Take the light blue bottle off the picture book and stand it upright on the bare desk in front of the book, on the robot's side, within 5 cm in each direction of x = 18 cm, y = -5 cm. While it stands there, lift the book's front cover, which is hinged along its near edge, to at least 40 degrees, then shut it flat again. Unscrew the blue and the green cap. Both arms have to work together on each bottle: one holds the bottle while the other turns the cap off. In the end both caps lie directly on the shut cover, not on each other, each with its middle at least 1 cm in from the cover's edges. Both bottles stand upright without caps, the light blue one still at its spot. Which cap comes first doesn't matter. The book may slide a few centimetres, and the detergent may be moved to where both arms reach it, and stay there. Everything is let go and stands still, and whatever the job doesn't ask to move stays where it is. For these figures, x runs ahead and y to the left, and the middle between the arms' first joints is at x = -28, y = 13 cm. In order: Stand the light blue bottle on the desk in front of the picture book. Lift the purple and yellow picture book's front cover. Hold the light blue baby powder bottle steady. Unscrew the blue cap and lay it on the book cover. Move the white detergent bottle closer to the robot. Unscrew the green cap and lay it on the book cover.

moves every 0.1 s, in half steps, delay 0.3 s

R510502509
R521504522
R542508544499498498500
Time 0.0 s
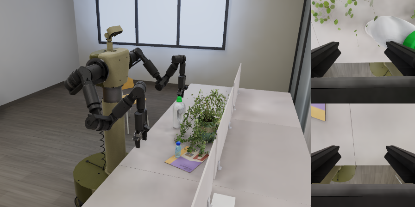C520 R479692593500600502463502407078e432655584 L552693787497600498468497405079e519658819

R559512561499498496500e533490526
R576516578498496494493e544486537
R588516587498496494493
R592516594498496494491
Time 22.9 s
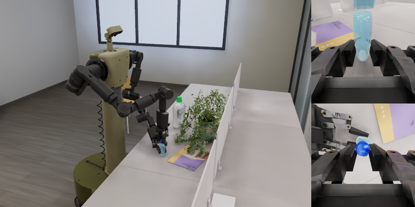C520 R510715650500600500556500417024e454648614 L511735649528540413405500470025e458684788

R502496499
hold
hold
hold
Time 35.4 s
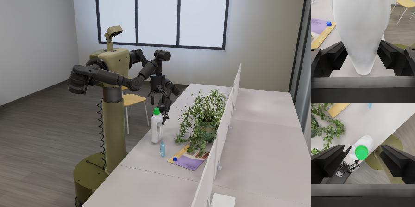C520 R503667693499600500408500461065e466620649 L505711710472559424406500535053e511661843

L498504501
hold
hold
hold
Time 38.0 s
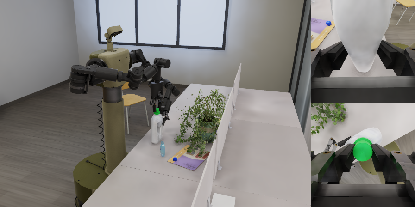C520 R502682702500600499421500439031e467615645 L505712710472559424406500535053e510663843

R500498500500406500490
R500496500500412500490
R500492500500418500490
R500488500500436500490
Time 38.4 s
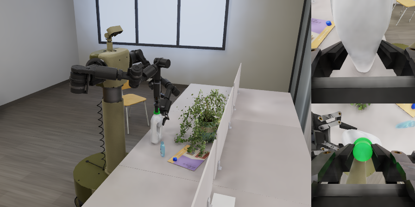C520 R502682702500600500496500400031e468612644 L505712710472559424406500535053e510663843

R500486500500452500490
R500476500500472500490
R500466500500488500490
R500470500
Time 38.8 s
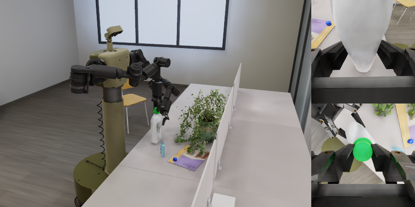C520 R502681702500600500546500411031e468610643 L505712710472559424406500535053e510663843

R500476500
R500488500
hold
hold
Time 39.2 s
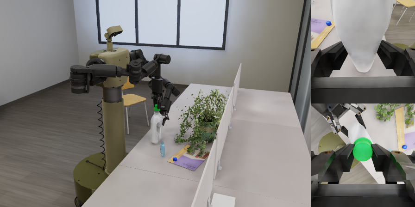C520 R503675701501600500557500418031e468606643 L505712710472559424406500535053e510663843

hold
R508502488500504500490 L500500500500500500525
R517506477500508500490 L501500502500500500525
R534514449501518497490 L501500502500500500523
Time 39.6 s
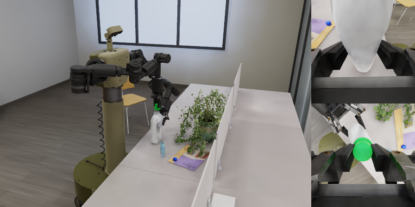C520 R503674701501600500557499418031e468605643 L505712710472559424406500535053e510663843

R549518424502528495490 L500498500497500499509
R562528402502534495490
R570536395504536494490
R570550395502536493490 L504498511
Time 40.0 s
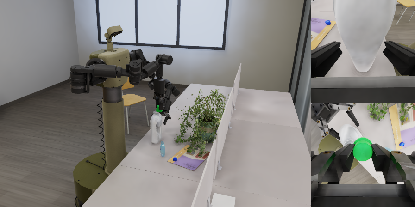C520 R508676694502600500549500413031e468607638 L504713710472559425406500535076e510663843

R567564398502534495490 L508496521
R560578408502528495490 L515494539
R555588411502526495490 L519492553
R550596422501524497490 L522492558
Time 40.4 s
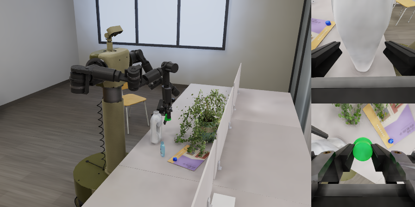C520 R522685673507600501526500403031e468612624 L505713711472559424406500535076e509663844

R548600427501522497490 L522492558
R536604442501518497490e490552502 L522492558
R528606454501514497490e490552512 L520492559e496466546
R514606474502508499490 L514494544e501470536
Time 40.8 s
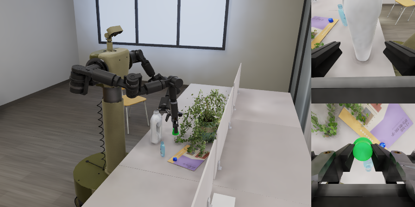C520 R532701657510600501509501400031e466619617 L508711720472559424406500535076e508660851

R503602490 L511496530
R500578500 L506498515
R499554503 L501500504
R501532502 L500500500
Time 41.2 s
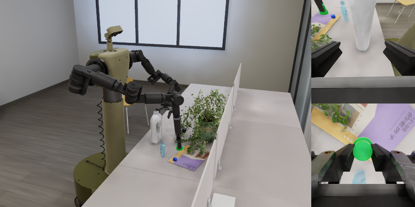C520 R538726646512599501499501400030e464629620 L513710732472559424406500535076e507654861

R500520500
R500510500
hold
hold
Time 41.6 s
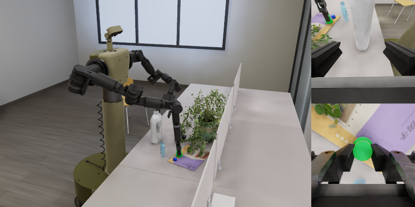C520 R538736646511599501499501400030e464632625 L513709733472559424406500535076e506654862

hold
R500500500500500500520
R500500500500500500520
R501500502500500500519
R500500500500500500508
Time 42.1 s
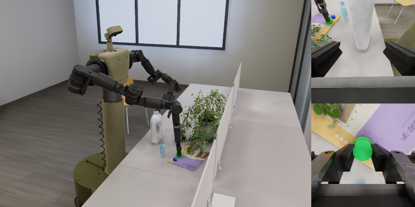C520 R538736646511599501499501400030e464632625 L513709733472559424406500535076e506654862

R500484500
R500468500
R496432495
R492400490
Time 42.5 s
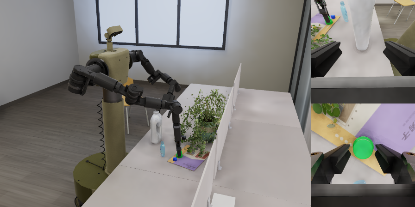C520 R538736647511599501499502400048e464632625 L513709733472559424406500535076e506654862

R485394476
R477396466
R481428471
R489456481e493496475
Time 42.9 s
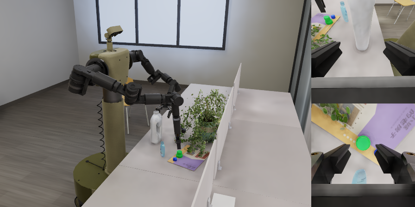C520 R537721646511599502499502400048e463629617 L513709733472559424406500535076e506654862

R495480491e497504491
R499494498
hold
hold
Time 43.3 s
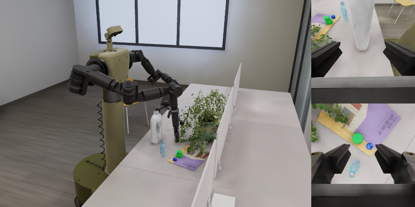C520 R534707641512599501499502400048e462625608 L513709733472559424406500535076e506654862

hold
hold
hold
hold
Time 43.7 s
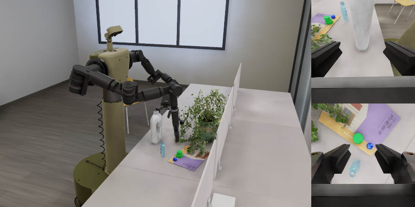C520 R534707641512599502499502400048e462625608 L513709733472559424406500535076e506654862

hold
hold
hold
hold
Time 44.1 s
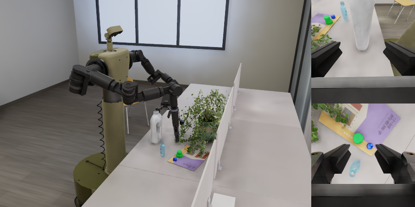C520 R534707641512599502499502400048e462625608 L513709733472559424406500535076e506654862

hold
hold
hold
hold
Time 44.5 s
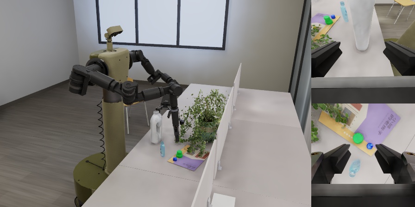C520 R534707641512599502499502400048e462625608 L513709733472559424406500535076e506654862

done
